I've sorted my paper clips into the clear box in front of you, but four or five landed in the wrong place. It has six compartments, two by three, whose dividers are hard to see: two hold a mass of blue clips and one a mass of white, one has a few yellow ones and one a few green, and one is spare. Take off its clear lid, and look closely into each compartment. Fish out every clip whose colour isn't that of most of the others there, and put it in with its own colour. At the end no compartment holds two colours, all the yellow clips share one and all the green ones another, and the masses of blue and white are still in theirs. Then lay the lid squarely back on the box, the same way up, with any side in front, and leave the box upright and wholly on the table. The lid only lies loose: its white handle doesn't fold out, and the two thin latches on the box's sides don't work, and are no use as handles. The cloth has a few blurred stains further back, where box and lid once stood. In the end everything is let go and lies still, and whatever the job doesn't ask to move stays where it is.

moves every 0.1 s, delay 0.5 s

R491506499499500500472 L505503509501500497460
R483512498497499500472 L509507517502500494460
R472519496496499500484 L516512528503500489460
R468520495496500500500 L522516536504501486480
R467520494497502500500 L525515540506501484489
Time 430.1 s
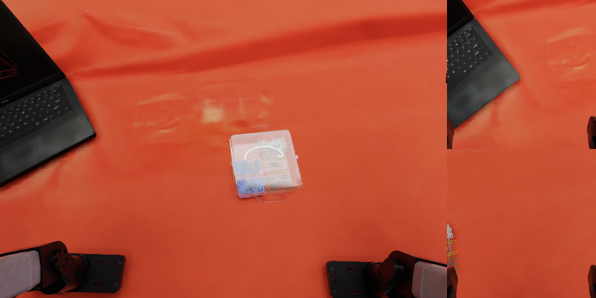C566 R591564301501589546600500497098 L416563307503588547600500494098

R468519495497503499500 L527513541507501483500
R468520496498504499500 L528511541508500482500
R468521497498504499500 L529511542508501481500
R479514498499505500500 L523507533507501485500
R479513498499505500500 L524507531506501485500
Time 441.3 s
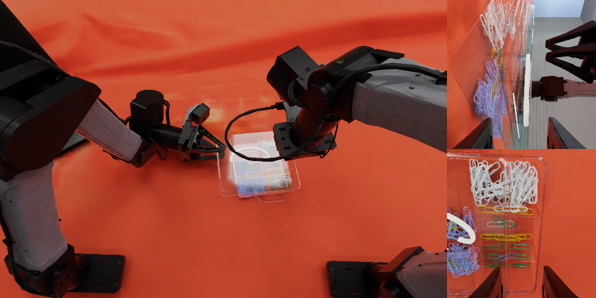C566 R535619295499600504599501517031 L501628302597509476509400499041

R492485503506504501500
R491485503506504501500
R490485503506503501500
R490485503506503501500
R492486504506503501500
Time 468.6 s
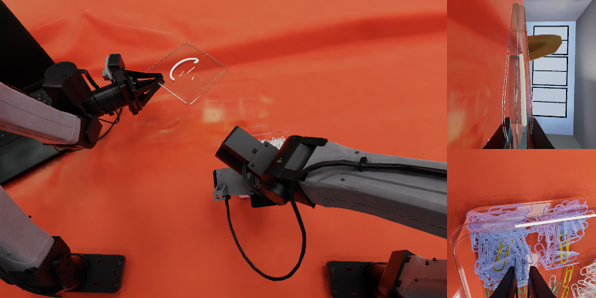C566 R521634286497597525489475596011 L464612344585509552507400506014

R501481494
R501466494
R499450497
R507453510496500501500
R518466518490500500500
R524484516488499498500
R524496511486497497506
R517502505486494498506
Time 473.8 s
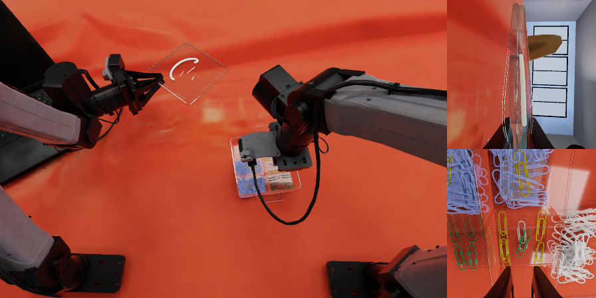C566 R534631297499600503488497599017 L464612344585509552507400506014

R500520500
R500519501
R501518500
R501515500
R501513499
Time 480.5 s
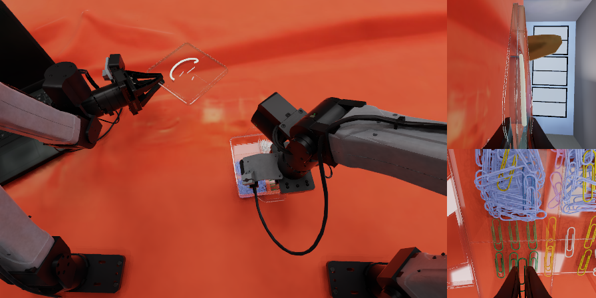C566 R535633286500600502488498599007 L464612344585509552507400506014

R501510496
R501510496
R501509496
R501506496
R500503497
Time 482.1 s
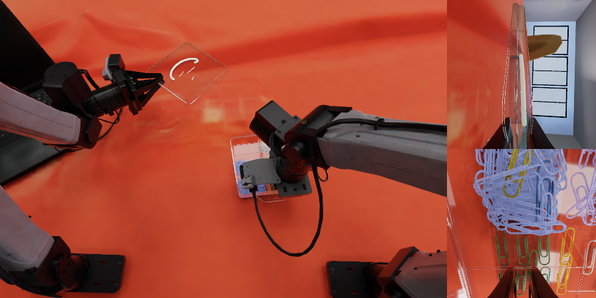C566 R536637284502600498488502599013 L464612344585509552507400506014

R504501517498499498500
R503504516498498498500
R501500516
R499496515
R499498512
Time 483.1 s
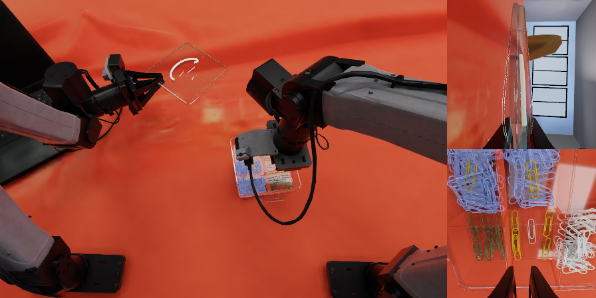C566 R533625294501600498489502599013 L464612344585509552507400506014

R501501506
R502500504
R502499504
R502499503
R502500503
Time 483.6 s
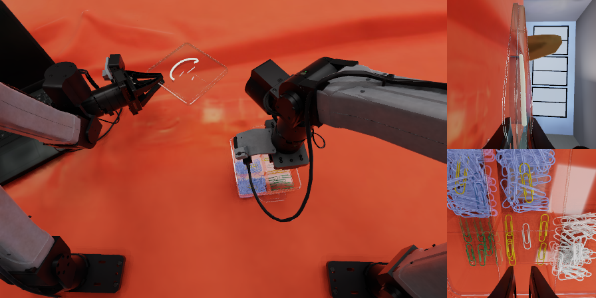C566 R532627296501600499489502599013 L464612344585509552507400506014

R501499502
hold
hold
hold
R500507501
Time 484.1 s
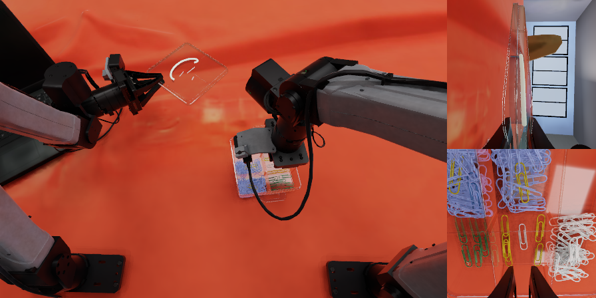C566 R532627297501600499488501599013 L464612344585509552507400506014

R500515501
R500522500
R501524499
R500521500
R499513502
R499511502
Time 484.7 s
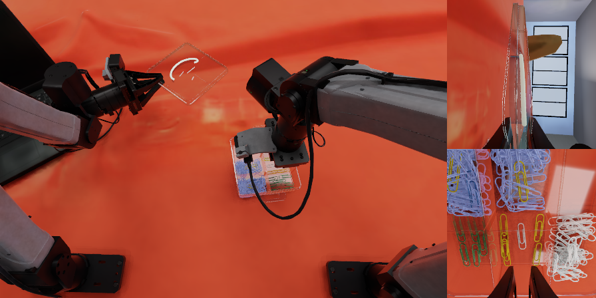C566 R532628297500600499487501599013 L464612344585509552507400506014

R500510501
R501511499
R502512498
R501512498
R501509499
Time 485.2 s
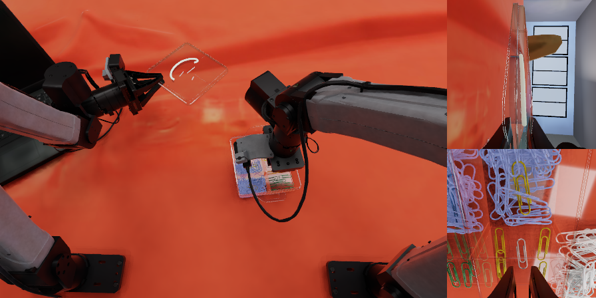C566 R532635297501600499487501599013 L464612344585509552507400506014

R501508499
R501507499
R502506498
R502505497
R502503497
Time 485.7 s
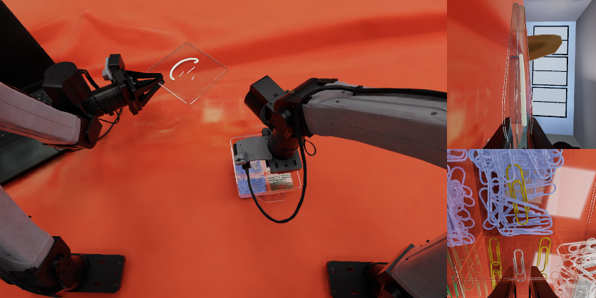C566 R532639297501600499487501599013 L464612344585509552507400506014

R502503497
R502503497
R502503498
R502502498
R502502498
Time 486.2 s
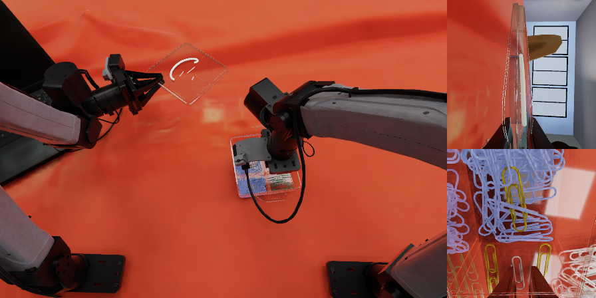C566 R532640297500600500487500599013 L464612344585509552507400506014

R502502498
R502502498
R502498498
R503495498499501499500
R502495497498501499500
R502495496497501499500
R502495496497501499500
R502495496497501499500
R502495496497501499500
R502495496497501499500
R501497498
R498499502
R497502503
R497504503
R497503503
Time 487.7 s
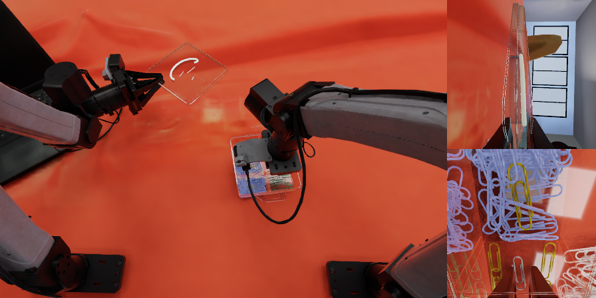C566 R533640296502600497488503599013 L464612344585509552507400506014

R497503503
R497502503
R497502503
R497502503
R497502503
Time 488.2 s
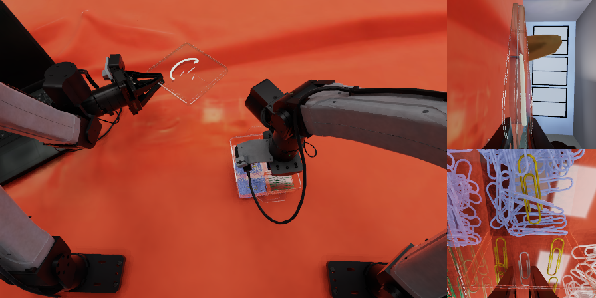C566 R534640296502600496488504599013 L464612344585509552507400506014

R497502503
R497502503
R497501502
R497501502
R498501502
R498501501
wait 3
R499501501501500500494
R500501501500500500494
hold
R502501498
R501501498
R501501498
R501493498
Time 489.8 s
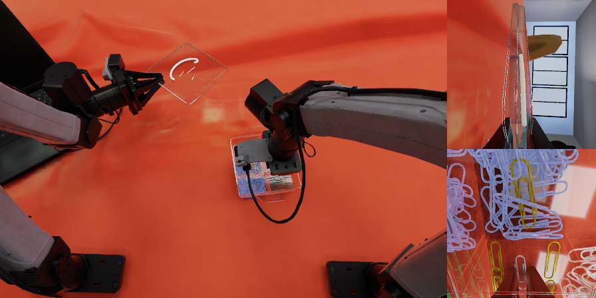C566 R533640297501600497489503599007 L464612344585509552507400506014

R501485498
R500472500
R502459499
R503458498
R505460495
R506469493
R507477493
R506482494
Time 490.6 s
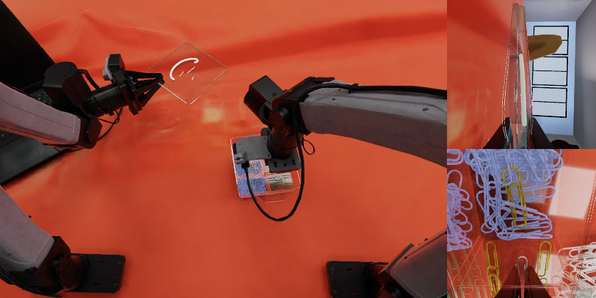C566 R532638298501600497489503599007 L464612344585509552507400506014

R505483495
R504484497
R503483498
R503485499
R502490499
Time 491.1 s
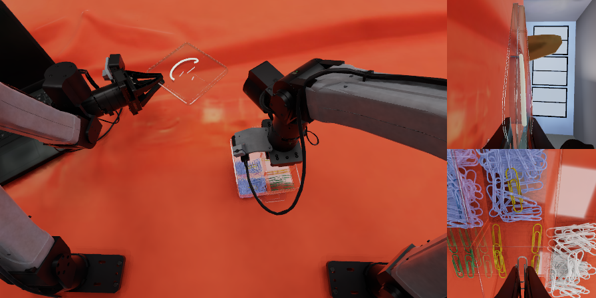C566 R532631297501600496489505599007 L464612344585509552507400506014

R502497499
R502501499
R501502500
R500502501
R500502501
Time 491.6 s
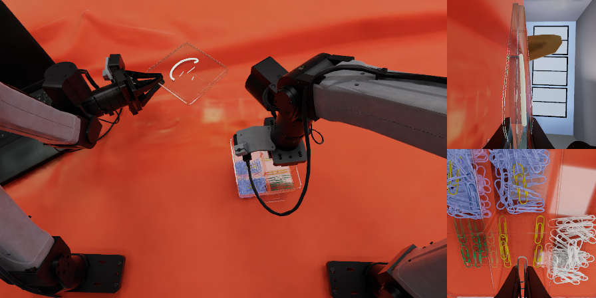C566 R532627297501600497489503599007 L464612344585509552507400506014

R500502501
R500502501
R500502501
R500502501
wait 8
R500495505
R501488511501500500500
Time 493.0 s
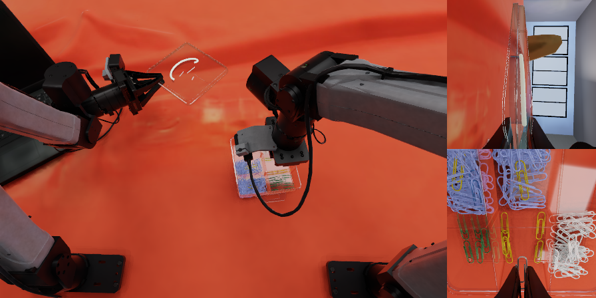C566 R533626297501600497489503599007 L464612344585509552507400506014

R500488525
R502491531502500500500
R503498527
R505508514
R503513505
R502516502
R502516502
R503514501
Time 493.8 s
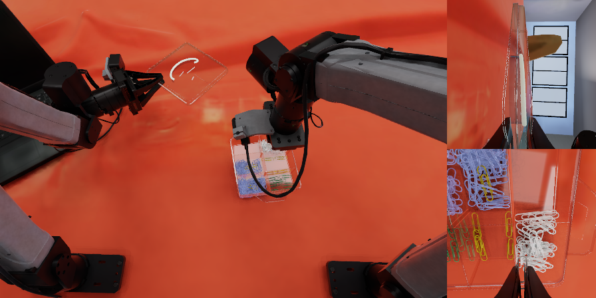C566 R531624306499600500490500599007 L464612344585509552507400506014

R503513500
R503512500
R503513498
R504513498
R504513498
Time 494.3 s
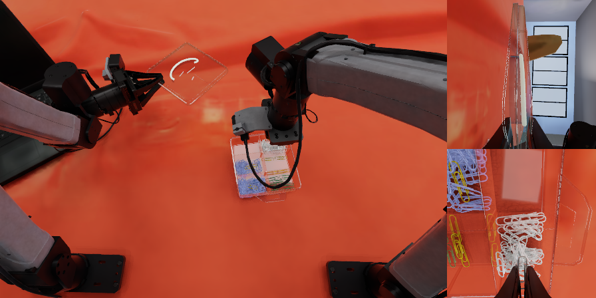C566 R532628309500600499489501599007 L464612344585509552507400506014

R503510498499500500506
R503507498499500500506
R503504498
R503504498
R504504497
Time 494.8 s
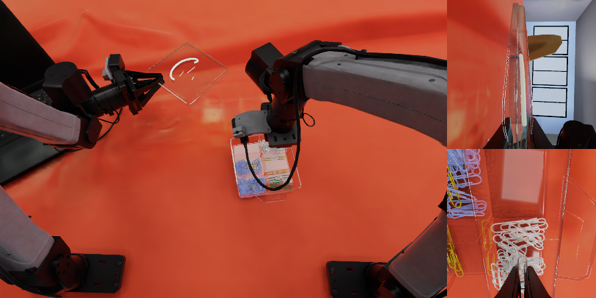C566 R532632309500600500489500599007 L464612344585509552507400506014

R504504497
R503503497
R501502498
R500501498
hold
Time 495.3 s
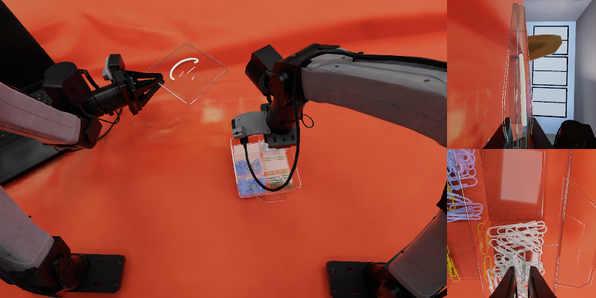C566 R531633309500600500489500599012 L464612344585509552507400506014

hold
hold
hold
R500490500
R501481500
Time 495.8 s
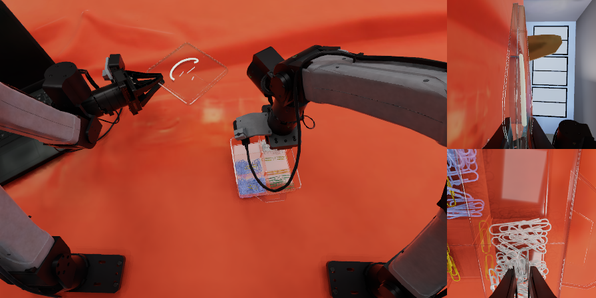C566 R532633309500600499489501599012 L464612344585509552507400506014

R499466499
R497452500
R486458490
R477469476
R475480470
R474488471501501500506
R481492476501503500506
R485494481502504501500
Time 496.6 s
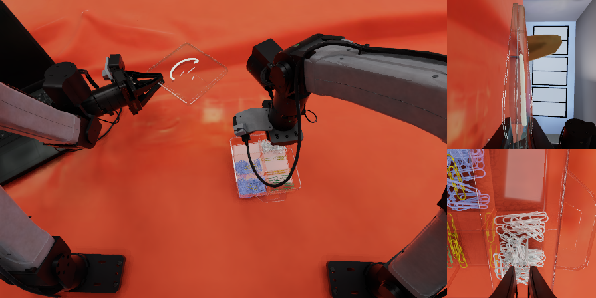C566 R532626309501600498489502599012 L464612344585509552507400506014

R487493485502505501500
R487492489503504502500
R488490493504504503500
R491493496504503503500
R493495498503503503500
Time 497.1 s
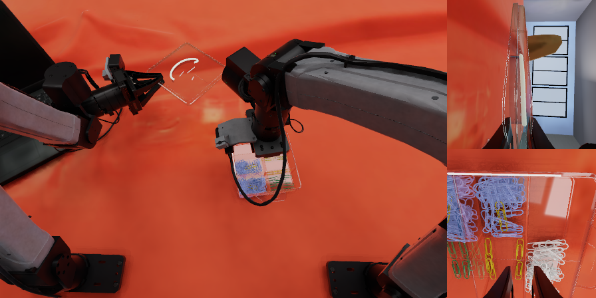C566 R523625300502600497485503599017 L464612344585509552507400506014

R494496499504503503500
R493497500504502503500
R493498499503502503500
R493495500503502503500
R494494501503502502500
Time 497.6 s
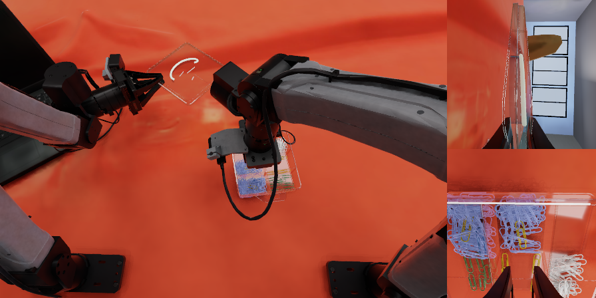C566 R520627296503600496487504599017 L464612344585509552507400506014

R495493500503502502500
R495493500503501502500
R496493500503501502500
R496493500502501502500
R497493501502501502500
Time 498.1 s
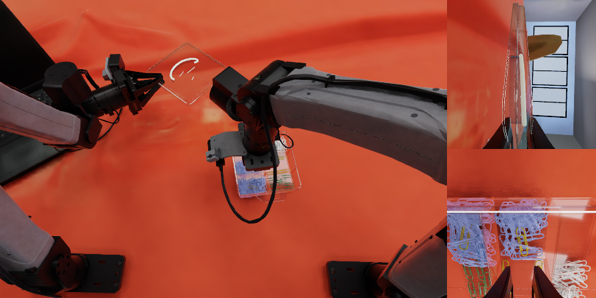C566 R519629295502600497488503599017 L464612344585509552507400506014

R497493501502501502500
R498494501
R498496501
hold
hold
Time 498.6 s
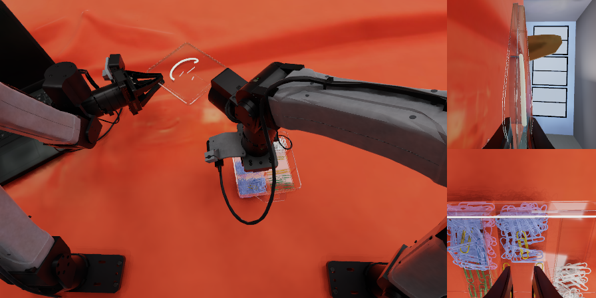C566 R519629295502600498488503599017 L464612344585509552507400506014

hold
R500509500
R500515500
R501517499
R501518499
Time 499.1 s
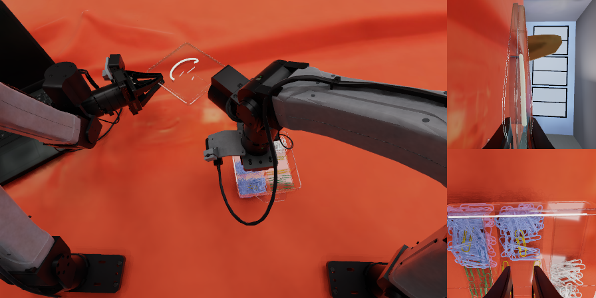C566 R518627295500600499489501599017 L464612344585509552507400506014

R500518500
R500519500
R500518500
R501519499
R501520499498500497500
R502519498498500497500
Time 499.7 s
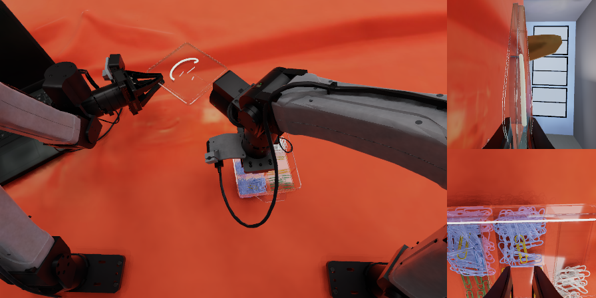C566 R518630295499600500489500599017 L464612344585509552507400506014

R502518498498500497500
R503517498498500497500
R503515498498500497500
R503514498498500497500
R504513498498500497500
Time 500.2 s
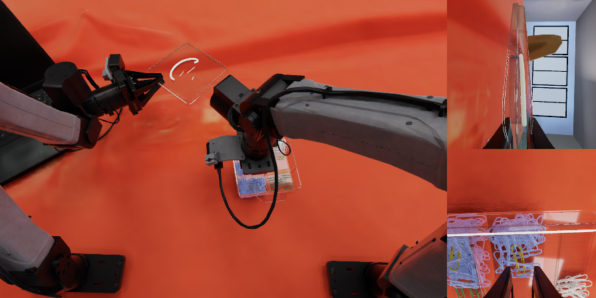C566 R517633296498600501489499599017 L464612344585509552507400506014

R504513497498500497500
R504512497498500497500
R504512497498500497500
R503510498498500497500
R502506499
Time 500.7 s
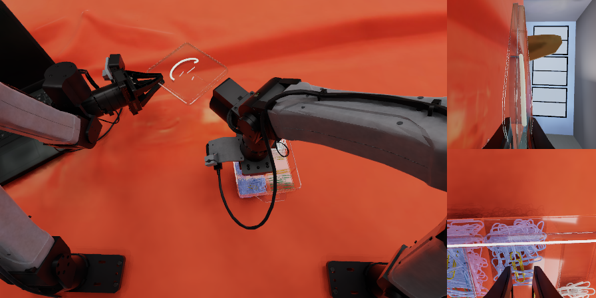C566 R517634296498600502489498599017 L464612344585509552507400506014

R501502500
hold
hold
R501500500500500500490
R501500500500500500490
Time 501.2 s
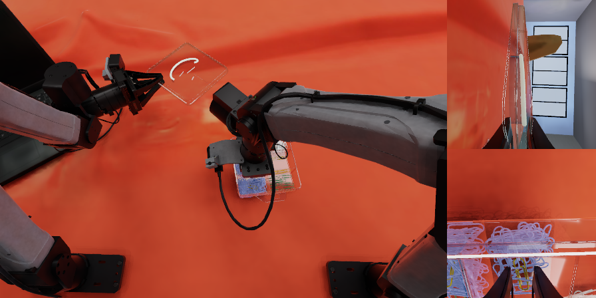C566 R518637295500600500489500599017 L464612344585509552507400506014

R501500500500500500495
hold
hold
hold
R501494500
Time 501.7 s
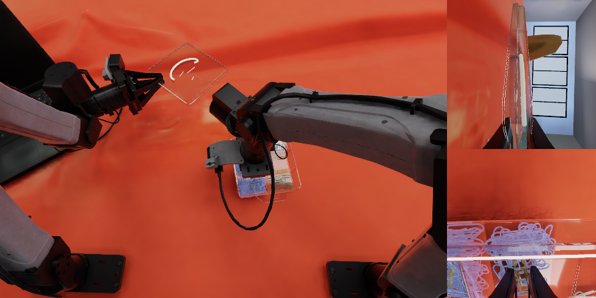C566 R518637295500600500489500599010 L464612344585509552507400506014

R501488501
R501477501
R502466502
R500463503
R499464502
R500471500
R500478501
R500482502
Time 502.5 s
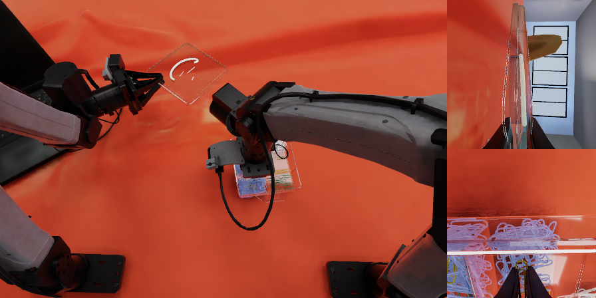C566 R519636294502600498489502599007 L464612344585509552507400506014

R499483503502499502500
R497483503502499503500
R497483504503499503500
R497485503503499503500
R498489502
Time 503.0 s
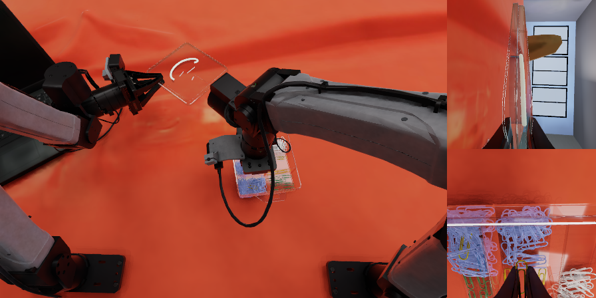C566 R519631294503600498489503599007 L464612344585509552507400506014

R499495501
hold
R501502500
R500502500
R500502500
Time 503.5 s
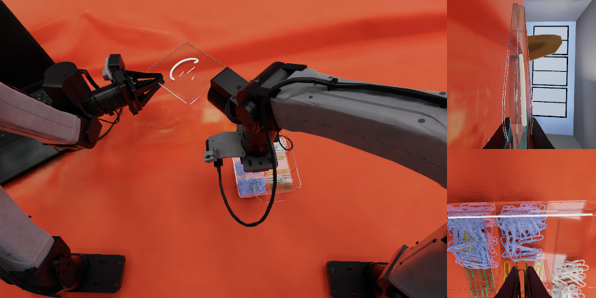C566 R518627295501600499489501599007 L464612344585509552507400506014

R500502500
R500502500
R500502500
R500502500
R500502500
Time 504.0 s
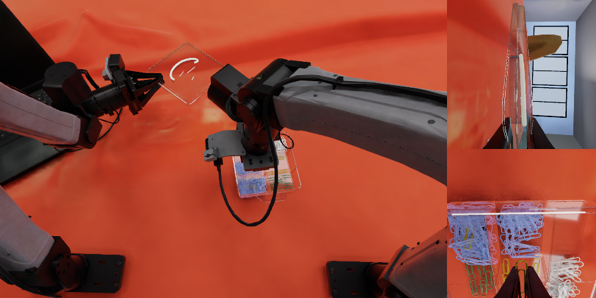C566 R518626295501600500488500599007 L464612344585509552507400506014

R500502500
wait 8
R507496501
R513490502
R528490503
R540489503
R540489500
R532498500
R524509499
R515511499
R507513501
R500512504502499502500
R499515503
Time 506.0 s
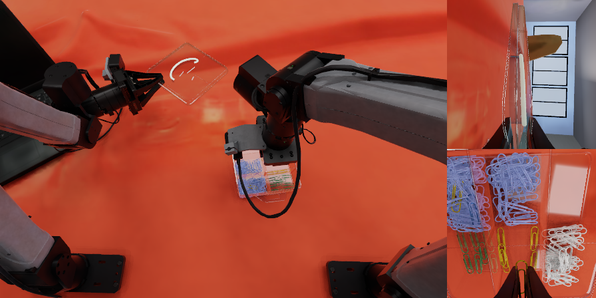C566 R529625297501600499491501600007 L464612344585509552507400506014

R500515502
R500514501
R501513500
R501512500
R502512499
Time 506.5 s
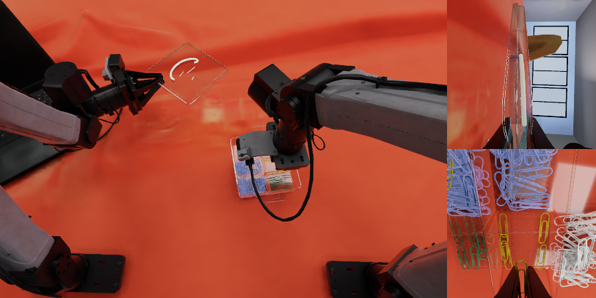C566 R534630296502600499489501599007 L464612344585509552507400506014

R502512499
R502512499
R502509499
R502506498500500500506
R502504498500500500506
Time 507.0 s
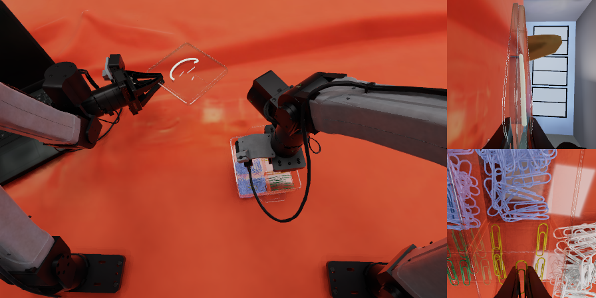C566 R533635297501600500489500599007 L464612344585509552507400506014

R502503498
R502502498
R502501498
R502501498
R502500499
